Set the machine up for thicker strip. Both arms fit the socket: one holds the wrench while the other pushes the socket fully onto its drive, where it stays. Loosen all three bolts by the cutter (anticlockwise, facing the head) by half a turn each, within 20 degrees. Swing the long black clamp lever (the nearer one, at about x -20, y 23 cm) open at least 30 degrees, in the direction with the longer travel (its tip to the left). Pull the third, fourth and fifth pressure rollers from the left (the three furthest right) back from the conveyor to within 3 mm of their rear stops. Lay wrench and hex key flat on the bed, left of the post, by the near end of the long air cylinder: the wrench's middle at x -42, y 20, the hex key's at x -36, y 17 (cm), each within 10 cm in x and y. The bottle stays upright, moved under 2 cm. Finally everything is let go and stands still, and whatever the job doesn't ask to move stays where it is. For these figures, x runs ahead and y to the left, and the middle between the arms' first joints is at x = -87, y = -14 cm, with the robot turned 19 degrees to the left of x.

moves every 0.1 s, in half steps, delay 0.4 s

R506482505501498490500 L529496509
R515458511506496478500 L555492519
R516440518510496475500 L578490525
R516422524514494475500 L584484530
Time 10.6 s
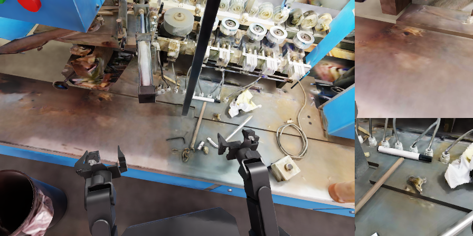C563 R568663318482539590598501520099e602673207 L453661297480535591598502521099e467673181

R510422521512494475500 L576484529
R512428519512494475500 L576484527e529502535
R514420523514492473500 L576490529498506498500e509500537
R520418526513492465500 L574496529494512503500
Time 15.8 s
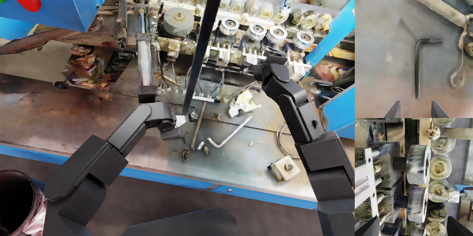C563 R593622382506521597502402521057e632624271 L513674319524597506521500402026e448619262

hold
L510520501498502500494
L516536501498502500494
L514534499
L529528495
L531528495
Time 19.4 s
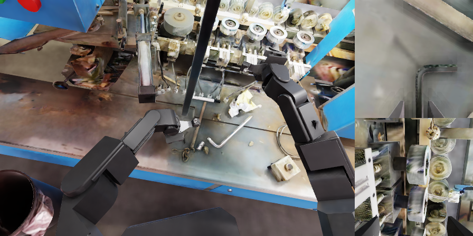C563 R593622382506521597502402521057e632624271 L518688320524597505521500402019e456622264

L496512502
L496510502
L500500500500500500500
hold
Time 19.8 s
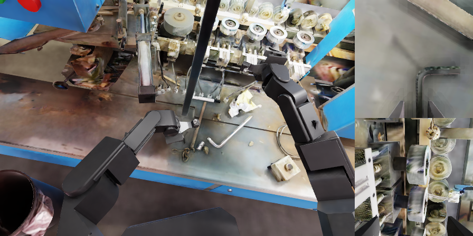C563 R593622382506521597502402521057e632624271 L518690320524597505521500402019e456622264

L500498500
L500496500
L500494500
L498496500
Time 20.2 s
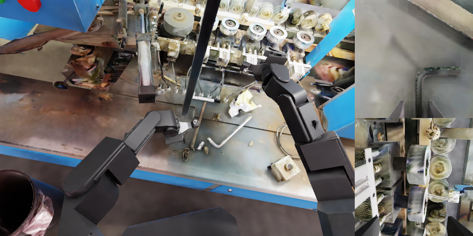C563 R593622382506521597502402521057e632624271 L518690320524597505520500402019e456622264

L498496500
L498496500
L496496502500498498480
L494498503500496500480
L494498503500496500493
L496498502500498498495
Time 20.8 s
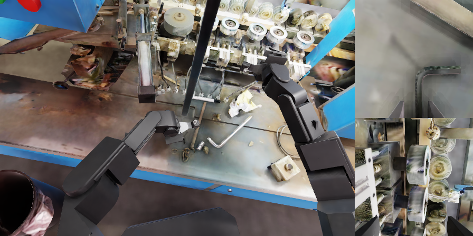C563 R593622382506521597502402521057e632624271 L518690320524597505520500402019e456622264

L496498502500498498495
L496498502500498498495
L496498502
L496498500
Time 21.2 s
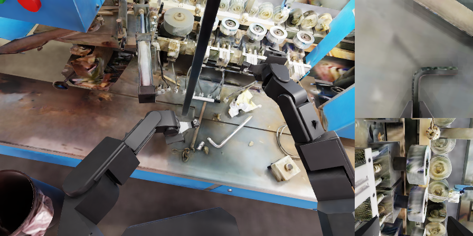C563 R593622382506521597502402521057e632624271 L518690320523597506521501402006e456622264

L494500499
L494500499
L492500501
L494500501
L494500501
L496500502
L496500502
hold
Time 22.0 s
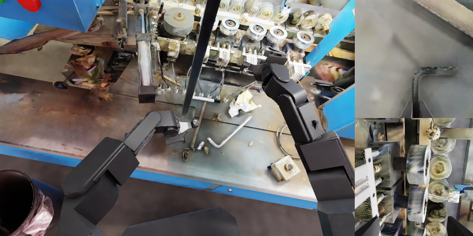C563 R593622382506521597502402521057e632624271 L518690320524597506521501402006e456622264

L498488502
L498476502
L502454502
L510440503
L502442504504492498495
L491452507506482499495
L478472500504476498495
L474484496502472498495
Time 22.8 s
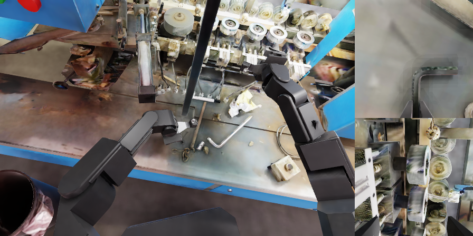C563 R593622382506521597502402521057e632624271 L516687318523597503523498403006e453622263

L475496488500470496495
L477498488500468496495
L475492492502468498495e468504479
L474490494504468498495e470498481
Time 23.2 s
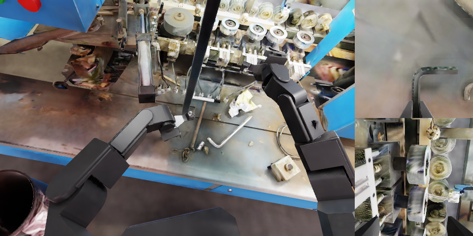C563 R593622382506521597502402521057e632624271 L511680321521597510539501408006e448622261

L471496489502472500495
L473496490502470500495
L477502488500468498495
L475498492502470498495e480504482
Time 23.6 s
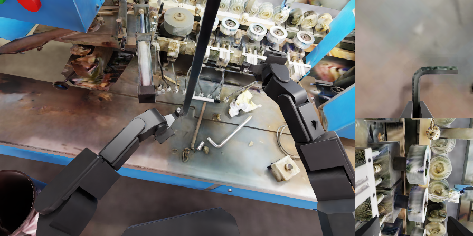C563 R593622382506521597502402521057e632624271 L503680320519597515562500422005e441626255

L470494495504470500495e479496488
L470498493502472502495
L485508493502478500495
L492516495502482498495
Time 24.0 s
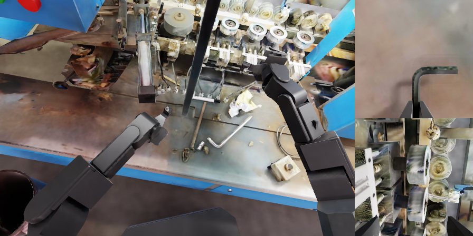C563 R593622382506521597502402521057e632624271 L496681318515597519580499440005e436627251

L497516494500492500495e498498500
L500512500e497488506
L502512502
L503512506
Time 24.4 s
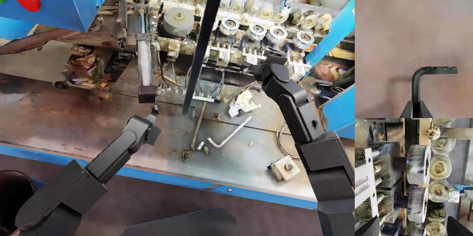C563 R593622382506521597502402521057e632624271 L489682317510597522591500458005e433627248

L504516504
L504520502
L508512503
L508512503
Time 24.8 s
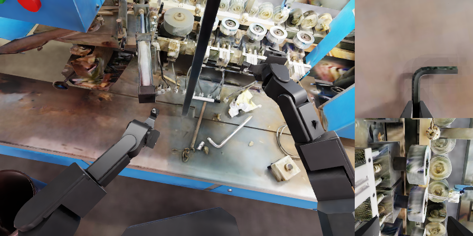C563 R593622382506521597502402521057e632624271 L489685316510597522592500460005e433628247

L510516501e507494511
L512518499e507494511
L508512499
L505498509
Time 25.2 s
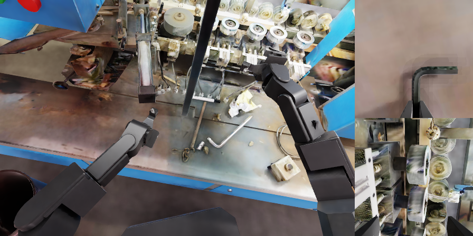C563 R593622382506521597502402521057e632624271 L488686317510597523592500460005e433628247

L505496509
L507498507
L507496507
L508498505
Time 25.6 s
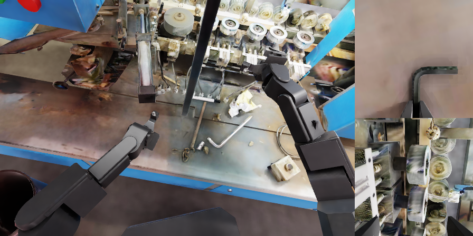C563 R593622382506521597502402521057e632624271 L489690316510597522591500459005e433628248

L510498505
L510498503
L506498503
hold
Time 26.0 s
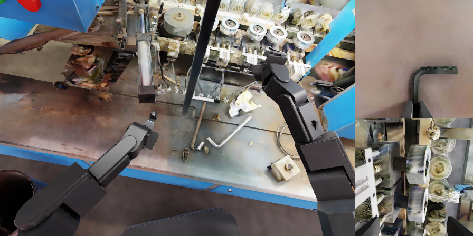C563 R593622382506521597502402521057e632624271 L488690316509597522592500460005e433628248

hold
hold
L500500500502498500517
L500500500500498500517
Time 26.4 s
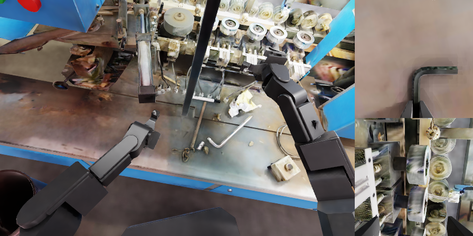C563 R593622382506521597502402521057e632624271 L489690317510597522591500459005e434628248

L502500498500500500514
hold
hold
hold
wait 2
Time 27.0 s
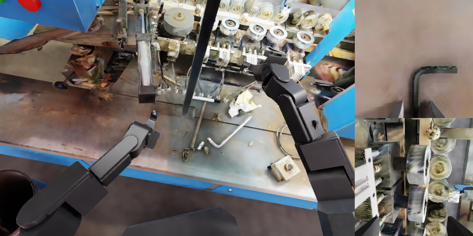C563 R593622382506521597502402521057e632624271 L489690317509597523592500460021e434628248

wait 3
L497472492
L493444487
L485424485510502495500
L463418487519500494500
L446424479525498492494
L446426475531498491494
L446426473535500491492
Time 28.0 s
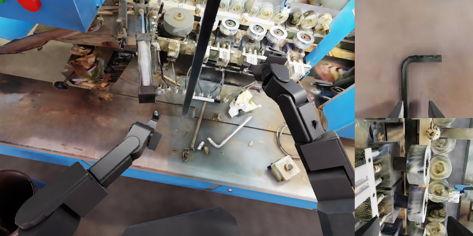C563 R593622382506521597502402521057e632624271 L490685314510597522591500460021e432627247

L447438463533500491500
L445438465531500491495
L445434469533500491500
L448432475533502495500
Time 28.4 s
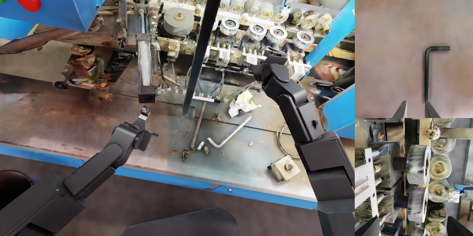C563 R593622382506521597502402521057e632624271 L482669313515590540592503461014e421622238

L452434476530504499500
L459434484530506503500
L461434488528506504500
L466436493527508508493
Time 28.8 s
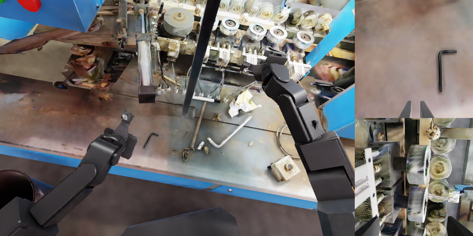C563 R593622382506521597502402521057e632624271 L473657308521577560592506461007e410620224

L468436497527510512493
L472436501525512514500
L473432508527512516500
L474424516528512519500
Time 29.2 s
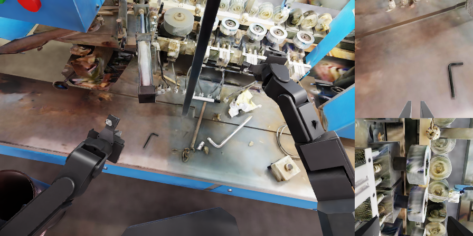C563 R593622382506521597502402521057e632624271 L467645307524563574590515459003e403614215

L476428516526512520500
L476430516526512520500
L472430518526510520500e491478487
L468432521524508522500e493480489
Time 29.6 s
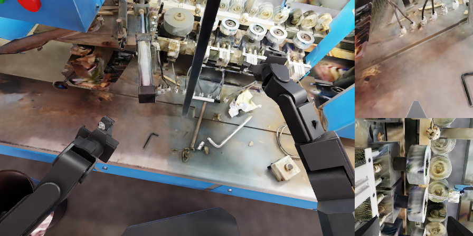C563 R593622382506521597502402521057e632624271 L465634307526552581583531453000e400609211

L468434525524508520500
L469438533522508518500
L469444537521506516500
L470452547519504514500
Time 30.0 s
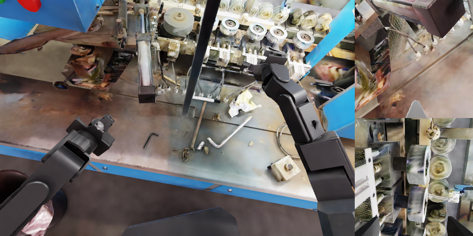C563 R593622382506521597502402521057e632624271 L465622310530541586571551451000e399605210

L481460555515504513500
L494476570511502509500
L501484578508502505500
L497502556
